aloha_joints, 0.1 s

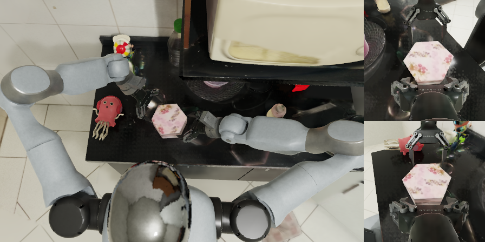R joints -150 -36 79 122 76 -17 4, 377 -41 65, 28 61 -74, 91 -42 0, 101. L joints 140 58 -67 -85 -58 -11 51, 431 65 65, -24 -49 -84, -89 45 -1, 101. Camera -16 -47 1217, 34 1 -94, 4 -100 1
[2.437, 1.021, -1.174, -1.489, -1.006, -0.186, 0.882, 0.99, -2.610, -0.629, 1.374, 2.134, 1.329, -0.290, 0.076, 0.99]

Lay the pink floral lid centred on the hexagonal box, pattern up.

[2.437, 1.018, -1.170, -1.489, -1.005, -0.184, 0.880, 1.00, -2.609, -0.631, 1.373, 2.135, 1.327, -0.296, 0.079, 1.00]
